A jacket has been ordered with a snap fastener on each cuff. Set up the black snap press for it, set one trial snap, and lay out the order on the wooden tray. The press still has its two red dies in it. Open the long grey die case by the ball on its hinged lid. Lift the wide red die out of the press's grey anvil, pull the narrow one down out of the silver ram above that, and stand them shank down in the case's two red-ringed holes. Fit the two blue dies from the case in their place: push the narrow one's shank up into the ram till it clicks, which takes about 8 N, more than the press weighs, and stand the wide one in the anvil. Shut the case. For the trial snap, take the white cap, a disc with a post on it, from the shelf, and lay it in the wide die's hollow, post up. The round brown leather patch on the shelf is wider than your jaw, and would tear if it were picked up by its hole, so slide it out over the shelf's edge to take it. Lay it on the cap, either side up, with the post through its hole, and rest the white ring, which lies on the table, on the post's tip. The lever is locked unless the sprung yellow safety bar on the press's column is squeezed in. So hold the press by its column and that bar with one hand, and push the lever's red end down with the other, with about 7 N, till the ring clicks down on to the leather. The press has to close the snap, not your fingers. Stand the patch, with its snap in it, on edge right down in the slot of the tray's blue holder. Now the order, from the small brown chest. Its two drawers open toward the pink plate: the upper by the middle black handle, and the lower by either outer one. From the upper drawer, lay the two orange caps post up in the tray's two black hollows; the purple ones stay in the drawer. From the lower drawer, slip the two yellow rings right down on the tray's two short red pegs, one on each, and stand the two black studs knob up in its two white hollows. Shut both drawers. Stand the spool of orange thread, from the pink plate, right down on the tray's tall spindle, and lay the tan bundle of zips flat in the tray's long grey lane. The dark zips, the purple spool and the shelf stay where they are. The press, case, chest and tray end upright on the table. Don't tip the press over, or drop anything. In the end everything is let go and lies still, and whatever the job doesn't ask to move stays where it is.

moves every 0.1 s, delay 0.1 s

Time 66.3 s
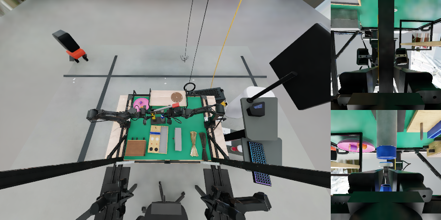C566 R493717332410542509490500400009 L472708329598519508492500600025

R500507500
R500504501
hold
hold
hold
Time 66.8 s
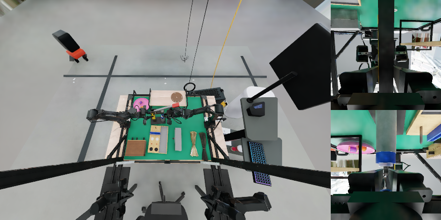C566 R493719332410542509490500400009 L472708329598519508492500600025

hold
R500500500500500500514
R500500500499500500511
R500500500500500500509
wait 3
R513498500
R526496500
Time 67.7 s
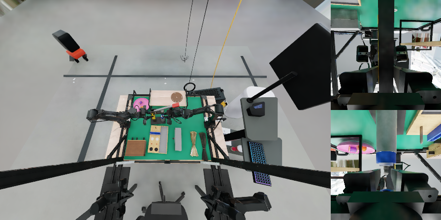C566 R494719332410542509490500400019 L472708329598519508492500600025

R527493522501500497500
R522490544503501495500
R521488557504501494500
R522487557504501495500
R523487558503500494500
